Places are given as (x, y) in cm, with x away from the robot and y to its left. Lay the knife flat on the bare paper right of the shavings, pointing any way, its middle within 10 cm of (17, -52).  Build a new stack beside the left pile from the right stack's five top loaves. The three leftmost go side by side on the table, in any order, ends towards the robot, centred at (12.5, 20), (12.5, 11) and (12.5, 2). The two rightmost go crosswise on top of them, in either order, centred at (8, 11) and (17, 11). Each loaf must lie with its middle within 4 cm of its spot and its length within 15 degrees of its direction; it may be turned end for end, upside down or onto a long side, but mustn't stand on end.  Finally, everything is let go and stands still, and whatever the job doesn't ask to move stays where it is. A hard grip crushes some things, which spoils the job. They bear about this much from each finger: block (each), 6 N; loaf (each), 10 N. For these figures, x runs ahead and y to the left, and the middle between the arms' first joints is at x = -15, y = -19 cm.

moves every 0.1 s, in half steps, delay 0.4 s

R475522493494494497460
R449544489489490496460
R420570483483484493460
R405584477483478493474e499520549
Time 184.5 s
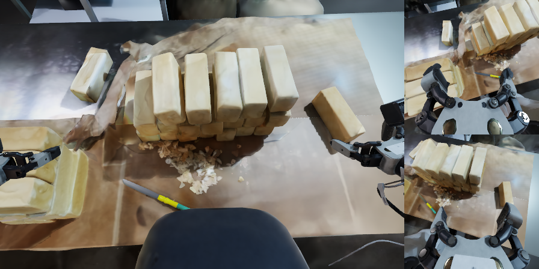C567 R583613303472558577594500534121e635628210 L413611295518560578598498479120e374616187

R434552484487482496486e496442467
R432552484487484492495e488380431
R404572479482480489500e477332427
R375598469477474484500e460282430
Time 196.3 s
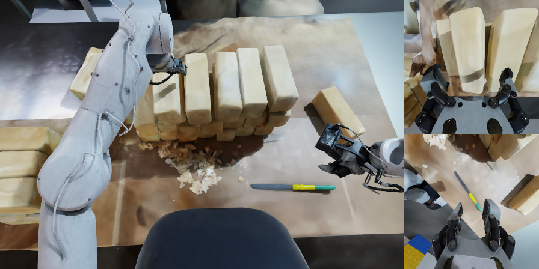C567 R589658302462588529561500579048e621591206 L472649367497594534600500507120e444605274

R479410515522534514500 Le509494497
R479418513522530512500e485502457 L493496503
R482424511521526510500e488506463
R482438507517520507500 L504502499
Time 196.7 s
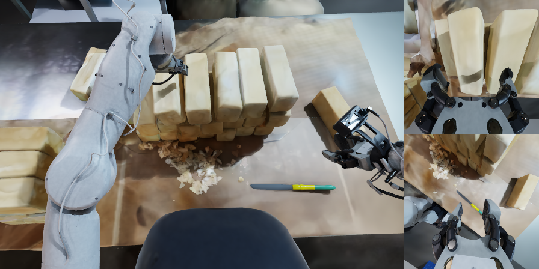C567 R585639305460577551579501561048e618589196 L472649367499594534600499508120e445606274

R487448506515518505500
R491472503508510501500
R494492499
hold
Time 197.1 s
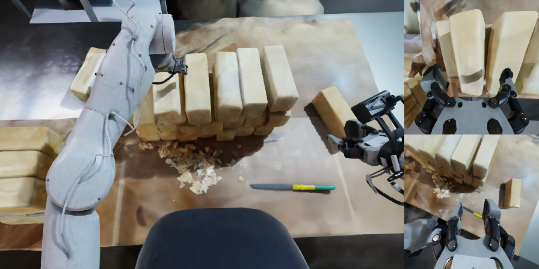C567 R581624308467565568590500543048e615589188 L472649367497594534600500508120e446605274

hold
hold
hold
hold
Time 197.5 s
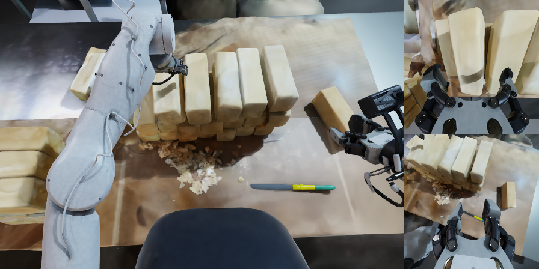C567 R580620309470562572592499539048e613588186 L472649367497594534600500508120e445605274

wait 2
L496516501500500500494
L494532501500500500494
L490544498498500500495
L492544497
L496540499
L500538500e497508504
L500534500
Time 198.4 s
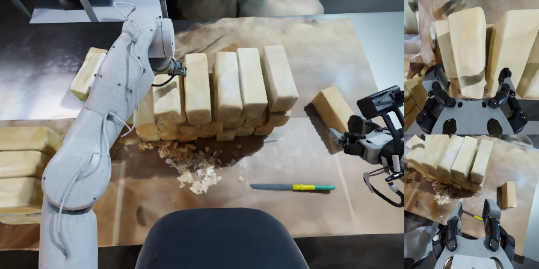C567 R580620309470563572592499539048e613588186 L471654368497594535600500508115e443606275

L491528504
L497530504
L500530502
L500516500
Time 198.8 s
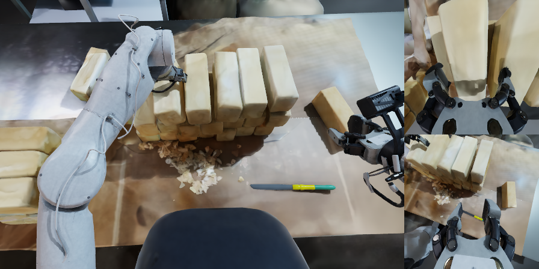C567 R580620309470563572592499539048e613588186 L470660368497594535600500508114e440608275

L500510498
L500504498
L500504498
L498504498
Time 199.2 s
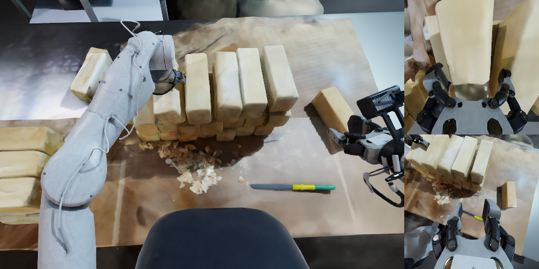C567 R580620309470563572592499539048e613588186 L470664369497594534600500508114e440609276

L498504500
hold
hold
hold
hold
